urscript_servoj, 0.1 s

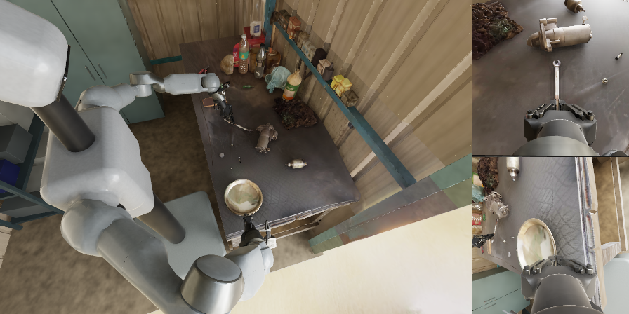R joints 55 41 -145 95 150 -22 -30, 422 -210 39, 16 69 -71, -13 -69 -71, 5. L joints 17 -34 18 -67 -20 28 56, 574 359 26, 34 -43 -84, -77 -64 1, 8. Camera 274 -469 995, 19 51 -84, 94 -35 0
servoj([0.9600, 0.7166, -2.5349, 1.6594, 2.6255, -0.3825, -0.5253]) # right
rq_move(240) # right
servoj([0.3025, -0.5911, 0.3174, -1.1653, -0.3509, 0.4854, 0.9708]) # left
rq_move(233) # left

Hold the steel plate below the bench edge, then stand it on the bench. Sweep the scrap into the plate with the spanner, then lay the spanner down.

servoj([0.9882, 0.6716, -2.5272, 1.7861, 2.6108, -0.3039, -0.4375]) # right
rq_move(255) # right
servoj([0.2654, -0.5938, 0.3559, -1.1840, -0.2999, 0.4075, 1.0460]) # left
rq_move(255) # left
